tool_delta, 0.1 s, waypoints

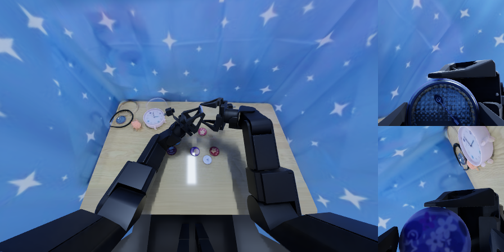R 63 408 298, -90 28 34, 9 87 -49, 75. L 49 404 298, 75 -50 43, 16 -50 -85, 57. Base. Camera 613, 1 87 50, 100 -1 0

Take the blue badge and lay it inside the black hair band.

R497497496500500500495 L503501499501500500459 B500500500
